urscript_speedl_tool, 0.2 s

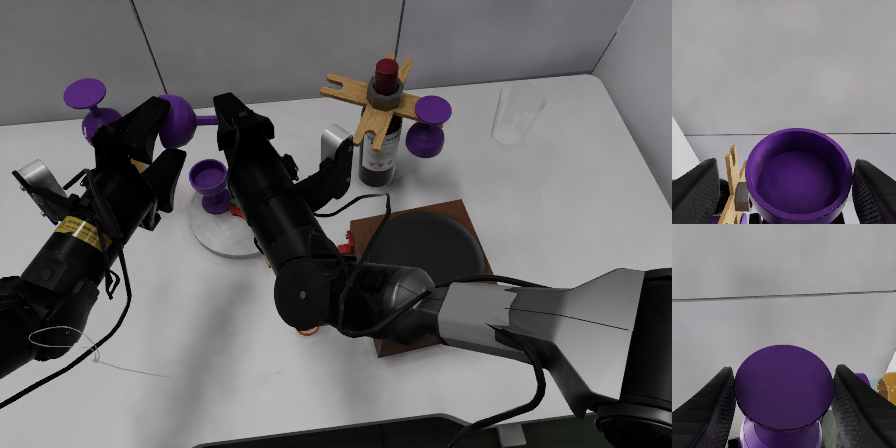R -111 411 368, -45 2 89, -3 100 -3, 49. L -182 415 357, 34 3 94, 5 -100 1, 69. Camera 694, 0 86 51, 100 0 0

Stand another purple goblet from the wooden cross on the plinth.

speedl(in_tool([0.000, 0.000, 0.000, 0.00, 0.00, 0.00]), a=5) # right
rq_move(153) # right
speedl(in_tool([0.000, 0.000, 0.017, 0.00, 0.00, 0.00]), a=5) # left
rq_move(72) # left
